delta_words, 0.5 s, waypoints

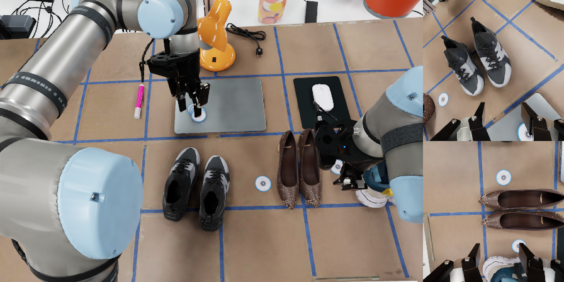R 267 614 201, 0 100 0, 1 0 100, 57. L -86 663 397, 1 85 -53, -78 34 52, 54. Camera 815, -4 91 42, 100 4 0

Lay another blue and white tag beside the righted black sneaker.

R right 0 close 1 L right 12 down 85 away 49 tipaway 23 ccw 45 tipleft 13 open 1
